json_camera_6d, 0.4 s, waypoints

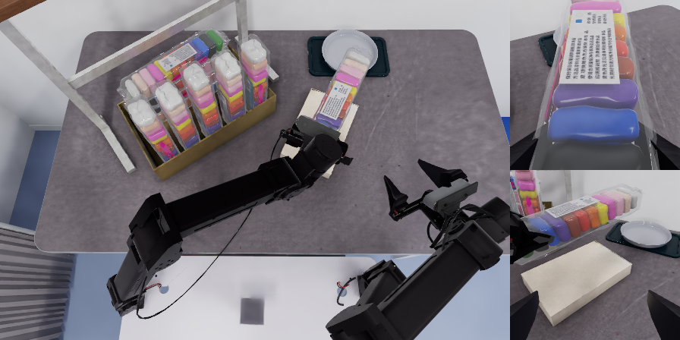R 329 6 685, -40 -72 57, 91 -40 14, 87. L 166 -96 766, 39 -59 71, 90 41 -15, 58. Camera 868, -1 -35 -94
{"right": {"position": [0.329, 0.006, 0.685], "rotation": [-0.132, -0.571, -0.810, 0.906, -0.402, 0.136], "gripper": 0.087}, "left": {"position": [0.166, -0.096, 0.766], "rotation": [0.204, -0.694, -0.690, 0.898, 0.414, -0.151], "gripper": 0.058}}

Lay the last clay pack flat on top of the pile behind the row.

{"right": {"position": [0.329, 0.006, 0.685], "rotation": [-0.131, -0.572, -0.810, 0.905, -0.402, 0.137], "gripper": 0.088}, "left": {"position": [0.070, -0.174, 0.669], "rotation": [0.148, -0.617, -0.773, 0.868, 0.456, -0.198], "gripper": 0.018}}
